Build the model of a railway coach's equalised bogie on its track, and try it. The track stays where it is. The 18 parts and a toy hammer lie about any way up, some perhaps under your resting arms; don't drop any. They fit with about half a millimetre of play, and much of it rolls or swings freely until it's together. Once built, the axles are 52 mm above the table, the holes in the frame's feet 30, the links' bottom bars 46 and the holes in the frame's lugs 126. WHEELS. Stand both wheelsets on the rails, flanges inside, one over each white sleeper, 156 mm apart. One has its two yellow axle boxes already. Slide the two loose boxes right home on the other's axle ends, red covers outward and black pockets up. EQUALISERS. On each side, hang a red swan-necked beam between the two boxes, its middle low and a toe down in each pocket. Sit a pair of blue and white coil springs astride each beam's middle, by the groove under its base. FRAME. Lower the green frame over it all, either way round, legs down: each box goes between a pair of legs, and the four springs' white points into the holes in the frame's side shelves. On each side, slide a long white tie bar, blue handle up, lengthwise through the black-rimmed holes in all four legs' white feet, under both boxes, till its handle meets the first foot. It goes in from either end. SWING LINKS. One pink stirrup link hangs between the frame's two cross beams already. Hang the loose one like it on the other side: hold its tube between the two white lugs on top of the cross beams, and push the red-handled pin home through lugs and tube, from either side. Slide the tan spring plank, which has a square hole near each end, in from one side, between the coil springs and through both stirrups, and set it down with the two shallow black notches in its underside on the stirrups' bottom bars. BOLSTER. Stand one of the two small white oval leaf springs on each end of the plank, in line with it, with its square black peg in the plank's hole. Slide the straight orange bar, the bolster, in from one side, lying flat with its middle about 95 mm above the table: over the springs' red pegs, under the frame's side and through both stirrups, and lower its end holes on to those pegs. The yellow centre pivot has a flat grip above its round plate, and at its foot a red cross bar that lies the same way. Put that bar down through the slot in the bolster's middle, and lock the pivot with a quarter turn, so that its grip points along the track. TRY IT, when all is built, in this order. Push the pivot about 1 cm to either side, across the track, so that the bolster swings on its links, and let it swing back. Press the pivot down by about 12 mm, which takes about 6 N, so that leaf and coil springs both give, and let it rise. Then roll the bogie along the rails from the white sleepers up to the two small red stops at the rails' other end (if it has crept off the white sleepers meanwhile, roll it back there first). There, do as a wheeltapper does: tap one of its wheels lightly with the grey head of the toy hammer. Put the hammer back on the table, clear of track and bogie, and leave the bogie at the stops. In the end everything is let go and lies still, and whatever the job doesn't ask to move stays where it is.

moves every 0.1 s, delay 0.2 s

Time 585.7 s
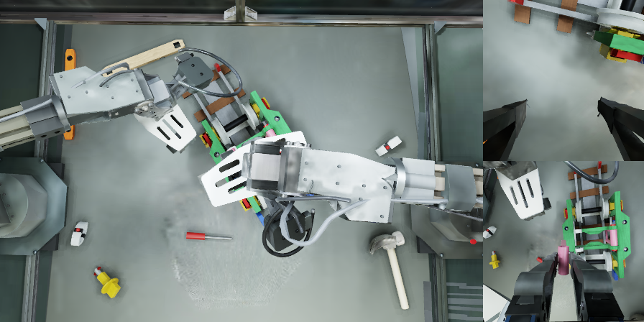C583 R505650271476596517588514545013 L471683288500600501431500572067

R501508506504497493490
R499509503502498496490
R499508502502498497490
R499506501
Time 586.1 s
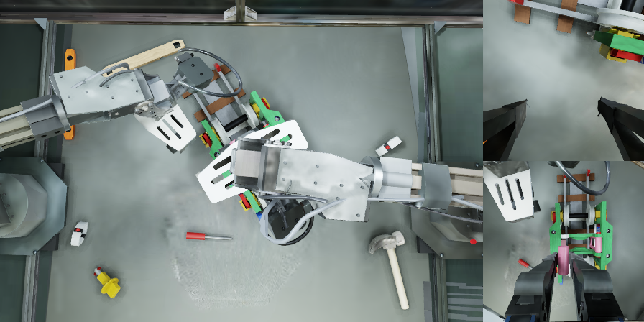C583 R506652274485597521587502550013 L471683288500600501431500572067

R499505500
R499507499
R499509499
R499510499
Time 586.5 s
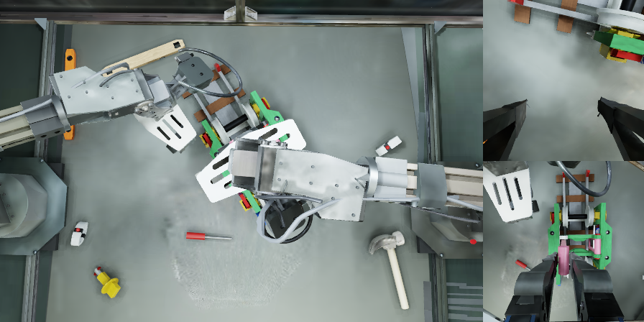C583 R506653274485596522586501551013 L471683288500600501431500572067

R500509499
R500507499
R500505499
R501504499
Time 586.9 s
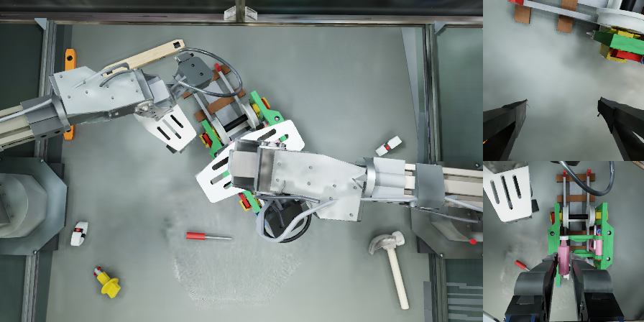C583 R506655274485596522586501551013 L471683288500600501431500572067

R500505499
R500504499
R500503499
hold
hold
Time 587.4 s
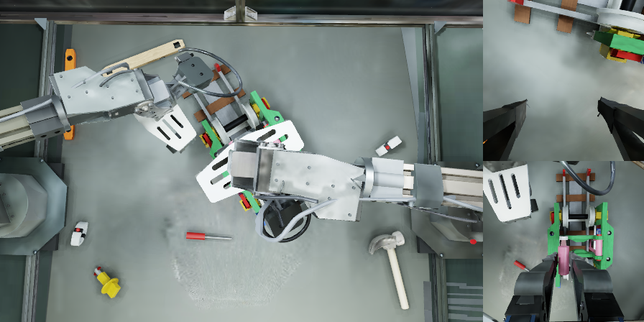C583 R506655274486597522586501551013 L471683288500600501431500572067

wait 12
R500503500
R500505500500501499490
R500504499
R500503500
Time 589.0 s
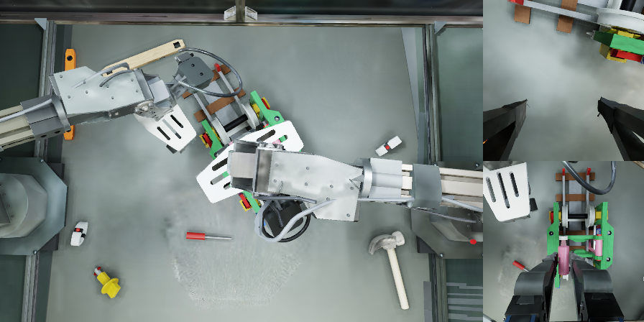C583 R506656274487597522586500551013 L471683288500600501431500572067

R500502500
R500503500
R500502501
hold
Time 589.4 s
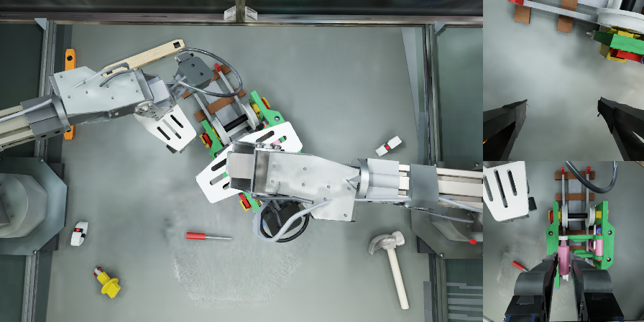C583 R506657274487597522586500551013 L471683288500600501431500572067

R500502501
R500502501
R500501501
R500501501
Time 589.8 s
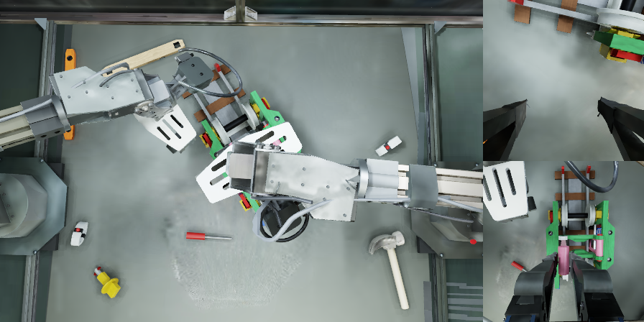C583 R506658274487597522586500551013 L471683288500600501431500572067

R500503500
R500502501
R500502501
R500504500
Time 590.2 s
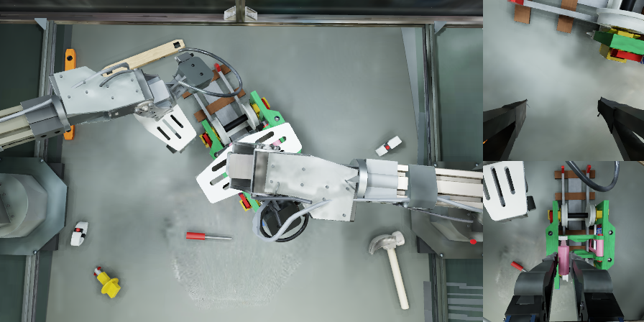C583 R506658274487597522586500551013 L471683288500600501431500572067

R500504500
R500504501
R500504501
R500504502
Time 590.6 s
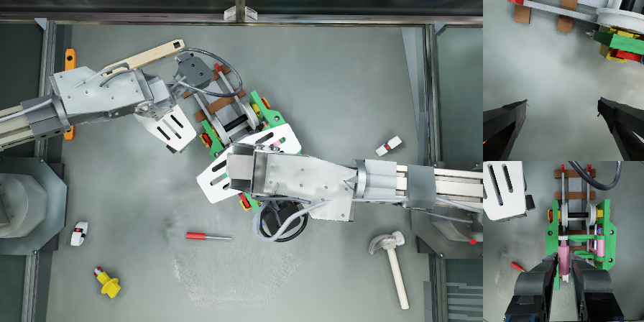C583 R506660274487597522586500551013 L471683288500600501431500572067

R500503502
R500502501
hold
hold
